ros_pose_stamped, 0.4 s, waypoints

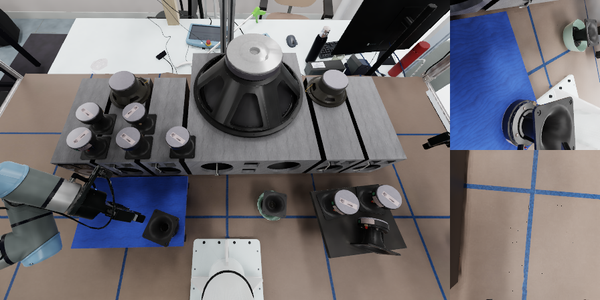R 443 -808 186, 0 -3 -100, 7 -100 3, 88. L 194 278 210, -22 -67 -71, -25 -67 70, 40. Camera 165 11 811, 39 -1 -92, -1 -100 1
right_pose: {position: {x: 0.4430, y: -0.8083, z: 0.1865}, orientation: {x: 0.999, y: 0.033, z: 0.001, w: 0.016}}
right_gripper: {position: 0.0875}
left_pose: {position: {x: 0.1941, y: 0.2778, z: 0.2102}, orientation: {x: 0.911, y: -0.162, z: -0.055, w: 0.375}}
left_gripper: {position: 0.0401}

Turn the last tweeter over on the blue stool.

right_gripper: {position: 0.0876}
left_pose: {position: {x: 0.1879, y: 0.2840, z: 0.2090}, orientation: {x: 0.910, y: -0.162, z: -0.068, w: 0.376}}
left_gripper: {position: 0.0396}
